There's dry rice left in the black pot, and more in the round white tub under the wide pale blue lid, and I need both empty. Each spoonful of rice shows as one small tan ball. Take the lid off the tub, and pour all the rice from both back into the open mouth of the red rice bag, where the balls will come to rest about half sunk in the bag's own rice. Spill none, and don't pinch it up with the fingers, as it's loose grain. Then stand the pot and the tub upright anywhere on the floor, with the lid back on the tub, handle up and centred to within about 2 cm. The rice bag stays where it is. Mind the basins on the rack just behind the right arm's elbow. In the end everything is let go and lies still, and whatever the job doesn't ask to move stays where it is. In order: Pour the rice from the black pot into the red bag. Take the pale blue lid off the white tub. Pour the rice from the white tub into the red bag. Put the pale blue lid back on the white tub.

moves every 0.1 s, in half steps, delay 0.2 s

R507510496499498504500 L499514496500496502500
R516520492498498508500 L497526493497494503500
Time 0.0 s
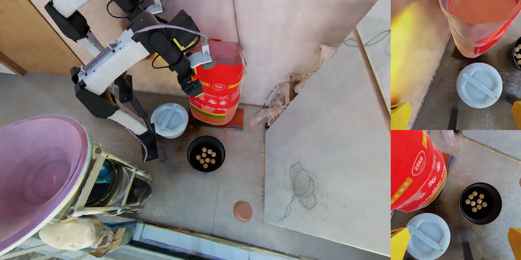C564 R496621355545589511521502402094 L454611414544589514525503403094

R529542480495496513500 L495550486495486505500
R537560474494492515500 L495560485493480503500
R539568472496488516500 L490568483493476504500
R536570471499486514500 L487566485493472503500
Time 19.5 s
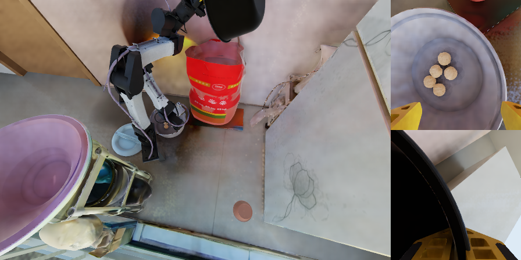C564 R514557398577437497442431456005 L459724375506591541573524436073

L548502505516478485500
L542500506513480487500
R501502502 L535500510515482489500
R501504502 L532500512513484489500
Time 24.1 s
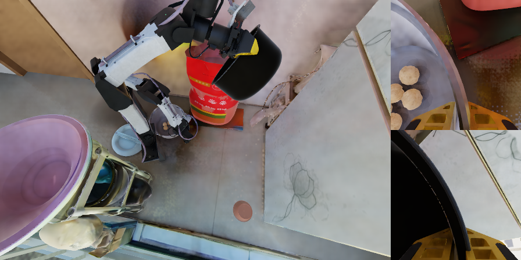C564 R542585343592534480515424437005 L470748375504583556587525457007

R485502441507512506496 L499436498498504500494
R481492448504514501496 L513434491497504495494
R482490455502514500496 L519436490497504493494
R482492457502514500496 L516446492499504496494
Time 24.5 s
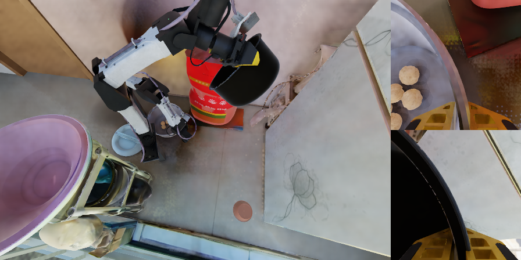C564 R543589339590541484520429433005 L467745376503583556586527457007

R482494455502514500496 L513452497
R484490455500516498496 L511452498
R483494459498516500496 L511450498
R481496460498516501496 L511448498
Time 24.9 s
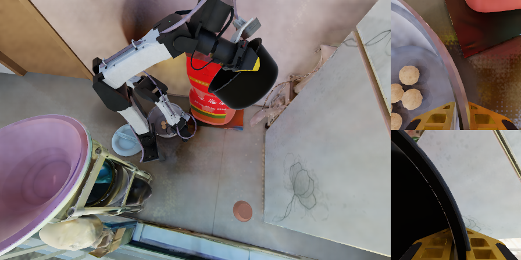C564 R543591337589544486523431431005 L468744375504583556586525456007

R481498460498516501496 L513450499501506496494
R483496461498516500496 L511454498
R485494461498516500496 L511456498
R484494465496516499496 L515458497
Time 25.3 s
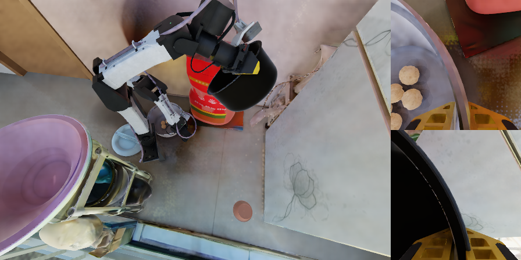C564 R543593335588546487525433430005 L467742375504583556586526456007

R483492467494516499496 L517458498
R483490469495516497496 L517462496
R483490469495516497496 L512474501
R483492469495516497496 L504488507
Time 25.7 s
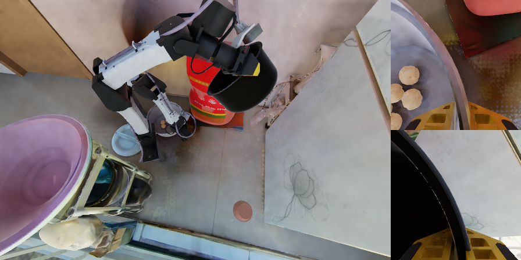C564 R543593335587547487525433430005 L469739374506584555586524455007

R483492469494516499496 L498498510
R482492471495514497496 L497500505
R484488472495514497496
R487488476497512497496
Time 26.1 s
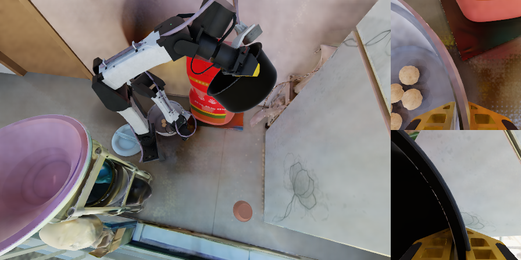C564 R542593334587547486525433430005 L469737374507583556585524454007

R495492485497508497496
R500498492
hold
hold
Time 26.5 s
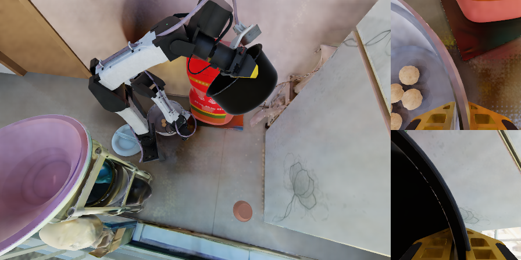C564 R540592331587545480520431430005 L469737374507583556585524454007

hold
hold
R501512494501498504496 L500488500
R501524486502498509496 L500474502
R502548474506496516496 L498446500499504498494
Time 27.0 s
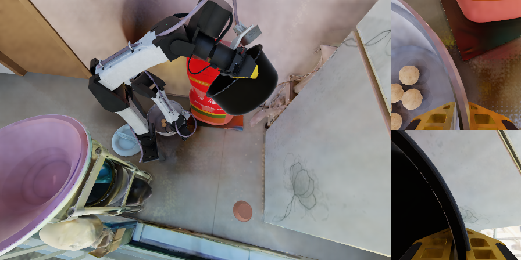C564 R540592330587545480519431430005 L469737374506583556585525454007

R503568470509494523496 L500422498497506495494
R501580469510490525496 L502408499497508493494
R502582476510488525496 L502408499499510494494
R500584482513486524496 L497412503501512494494
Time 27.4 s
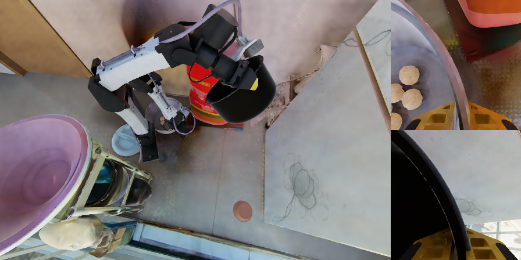C564 R540600322581554478523435427005 L468726375508583555585523453007

R499582485513484524496 L493416504501514494494
R498586489513484522496 L493416504501516494494
R498584489513484522496 L493412503501516494494
R498588491514482520496 L495412503501516494494
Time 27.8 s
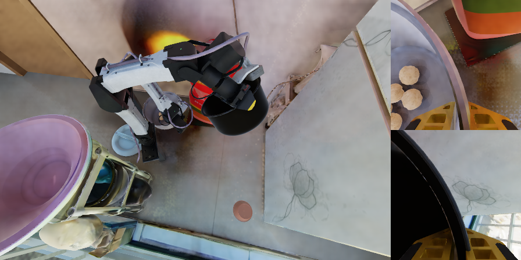C564 R539614315574564481531442424005 L467712376514583554583520448007

R499584494514482518496 L495414505503516495494
R499590498514482518496 L495416505504518493494
R498592500514482520496 L493416504504518493494
R498594501516484518496 L491414504502518492494
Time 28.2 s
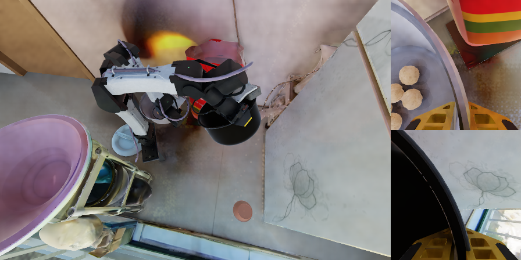C564 R537627310568572485537449422005 L466697376520582553580517443007

R500598502516484520496 L493414504502518490494
R500604502516484520496 L491416504502518490494
R499612504517484523496 L491416504504520491494
R499620506517484523496 L489418504504520491494
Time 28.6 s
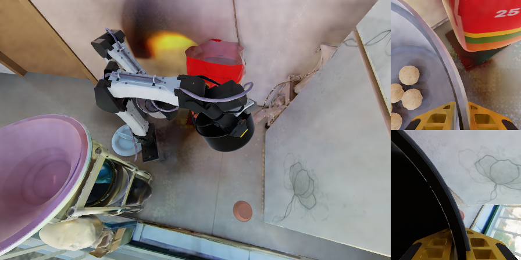C564 R536638306563577489541455421005 L464682377528582550576513436007

R496624507519484525496 L489416502504520491494
R496622509519484523496 L489418502505518489494
R494620509519484523496 L489418502505518489494
R493620513520486521496 L492416500505518487494
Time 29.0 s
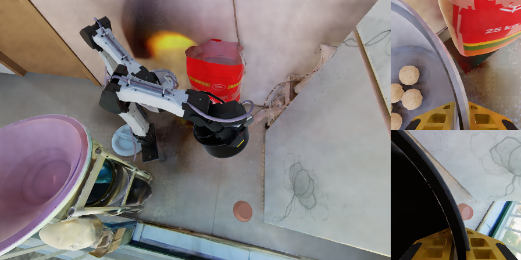C564 R535652303557582493545462419005 L461667377536580548571510430007

R490620514522486522496 L492414498503518486494
R488622516522486522496 L495410495501520486494
R486622515522486522496 L498406491500520484494
R483622519522486522496 L502400490500520482494
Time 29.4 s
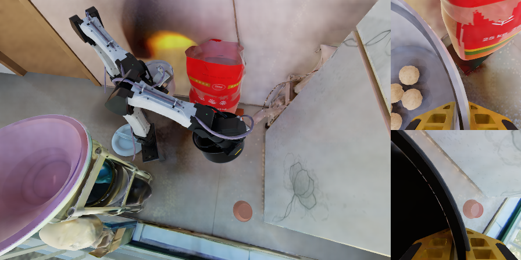C564 R534666300552586497548468418005 L456655379542578545565509424007

R481622520524486522496 L503398488498518481494
R478622522524486522496 L502396490500518482494
R478624522524486522496 L502396490499518479494
R476624523524486522496 L502396490499520479494
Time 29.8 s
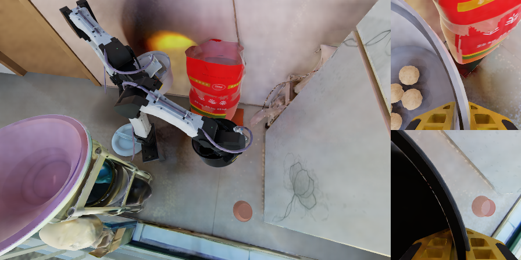C564 R533681298546589500550475417005 L453641379550576541558505419007

R476622525524486520496 L502396490499520479494
R473622527526486521496 L502394492501520480494
R471622526526488521496 L502394492501520480494
R469622528526488521496 L504394493501520480494
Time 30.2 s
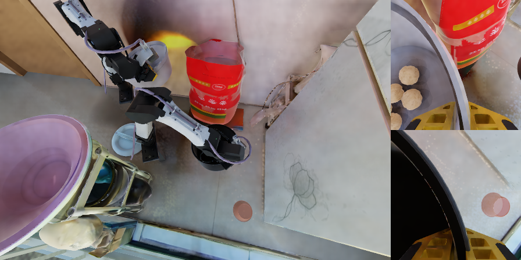C564 R532695296540592504552481417005 L450627379559573534550500413007

R468622529526488519496 L508394492499520479494
R468622531526488519496 L512394493499522479494
R467620533524488518496 L514394493501524480494
R469618534525488516496 L520394494502524482494
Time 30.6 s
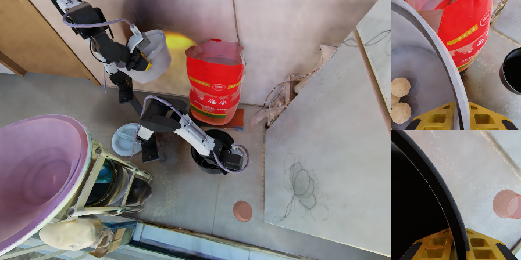C564 R530710294535594507553487417005 L449612378568569526541494409007

R474614533523488514496 L526394496502526482494
R478612532524490512496 L534400496500528484494
R482610533522490509496 L541406493499530485494
R484600533521490507496 L546408488497532485494
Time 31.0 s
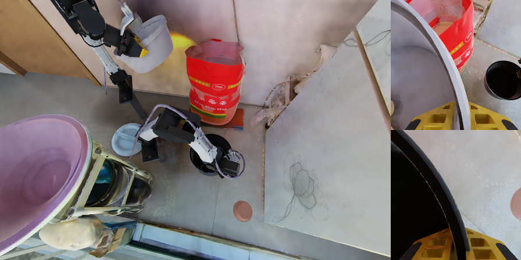C564 R527726294529595510555493417005 L451597379575563517529490405007

R481594535521490507496 L551410485495534486494
R479580536521490507496 L560420481495536486494
R481570539521492507496 L570428475495540488494
R479560538521492507496 L575434470493542488494
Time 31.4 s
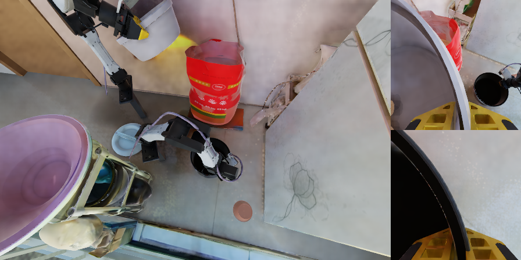C564 R528738293528595511555493417005 L456582381582558505518484403007

R481556539521492505496 L577434469489544485494
R478546540521492505496 L582436468483546484494
R476540540521492507496 L582438468480546481494
R476536540519492507540 L585442469476546480494
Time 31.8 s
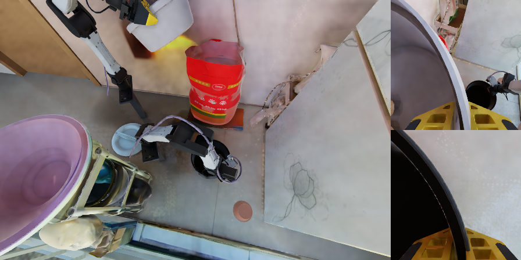C564 R528742293529595512555494417005 L467574383584554492504478403007

R474536539519492507540 L585444469475546478494
R470536538519492509540 L586448475469546476494
R469538536516492510531 L585448479465544475494
R470534530512494511522 L580452484461540474494
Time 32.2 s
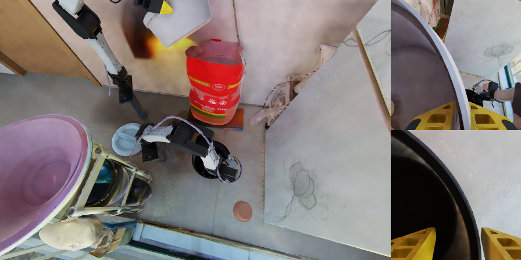C564 R529742294530594515556495417052 L481569385586545475491467406007

R472522522508494510507 L577458487457536473494
R485496513503496505500 L571468496453530474494
R490478508 L567486506451524482494
R490454508 L557494511447520488494
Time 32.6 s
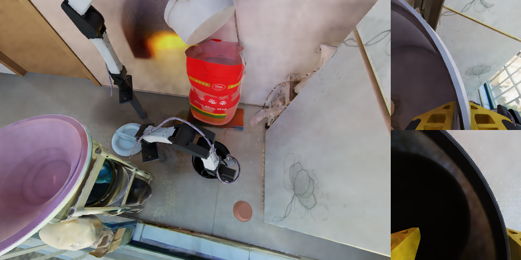C564 R527745297527594520557501418073 L495562388589524460475453416007

R494426507 L549490518446518487494
R503404503 L540490524446518487494
R508396500497496493500 L532490528446518487494
R503400503499496496500 L526494531445518489494
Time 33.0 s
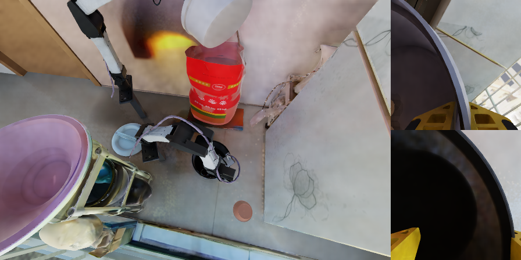C564 R525738298524595521557504418073 L505561395590503456467437430007

R497406505 L523498532445518489494
R497436505 L518504519460516497494
R497440503 L517510516465516500494
R492444506 L515506516468514496494
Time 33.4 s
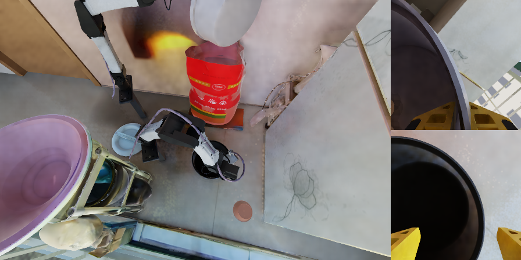C564 R526724298526594521557503418073 L508559402588483456459425448007

R495440505 L511500521469512491494
R501448502497496495500 L511502515477512494494
R500454502497496497500 L511506513480510497494
R497460503 L509504513484508496494
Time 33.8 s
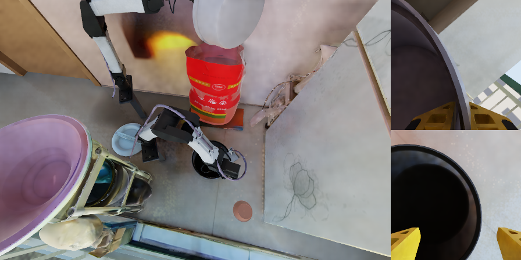C564 R526718298525594521557503418073 L509559404586473457455420460007

R501458502 L509502513487508495494
R506456499495496495500 L511504515489506495494
R509456498496496493500 L513508513488506497494
R509458498496498493500 L513512513488504497494
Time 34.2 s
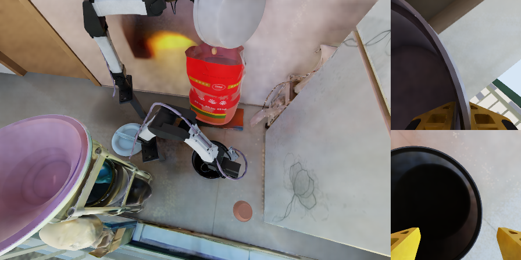C564 R525715298524595522557505418073 L509558406585469457453419466007

R506462499497498495500 L512510511490504498494
R504466499497496495500 L513508513491504496494
R506466499497496495500 L513506515489504495494
R508468500495496495500 L511508513491504496494
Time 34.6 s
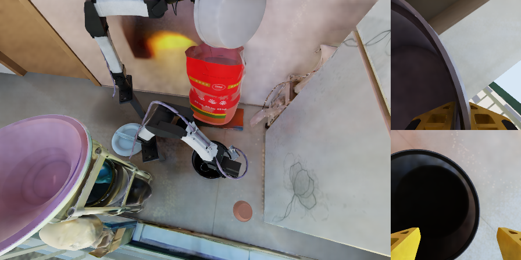C564 R524713298524595522557505418073 L510559407584467458452417470007

R511468498495496495500 L512510511494504499494
R511472498495498495500 L510508509
R511472496495498495500 L509506506
R509474498495498495500 L509506506
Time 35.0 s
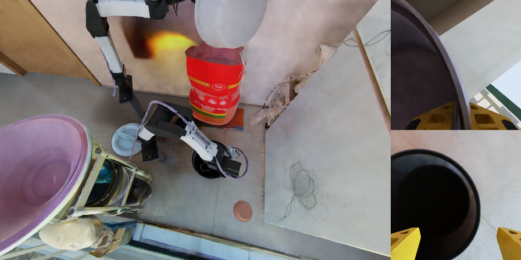C564 R524712298524595522557505418073 L510559408584465459452417473007

R507474496495498495500 L509506506
R507478496497498495500 L507506504
R502488499 L504504501
L497496495
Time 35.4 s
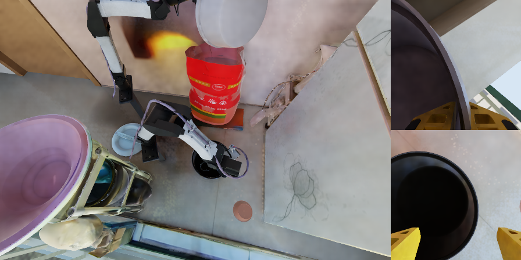C564 R525709298526594521557503418073 L512560409584464459452417473007

L495494495
L497494495
L497494497
L498494500
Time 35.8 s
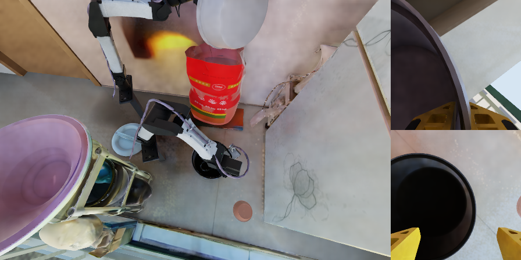C564 R525709298526594521557503418073 L512560409583464458451417474007

L498494500
L498494500
L498494500
L498494500
L486490497502496500494
L475484492505494503494
L450474484514488511494
L418452474520484511494
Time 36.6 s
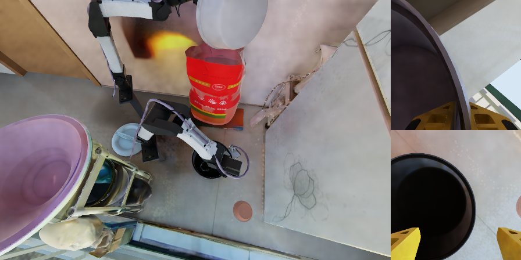C564 R525709298526594521558502418073 L512562409585467458454415474007

L392426468526482502494
L383418464530482497494
L391432466531480501494
L402446471531478507494
